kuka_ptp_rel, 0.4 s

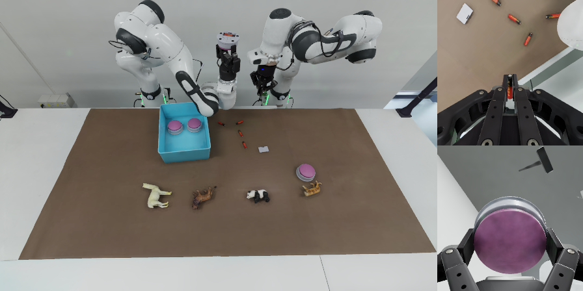R joints 12 30 45 -131 145 31 -144, 263 36 479, 3 -6 100, 86 51 0, 79. L joints 72 66 -134 -141 40 87 -39, 276 203 242, -2 -2 -100, -63 -78 3, 10. Camera 1052 -27 891, -58 3 -81, 2 100 2

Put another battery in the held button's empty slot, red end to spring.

R: GRIP(39.5)
L: PTP_REL {A1 -12.79, A2 -2.68, A3 -6.05, A4 15.15, A5 -3.21, A6 -9.47, A7 14.85}
L: GRIP(0.0)
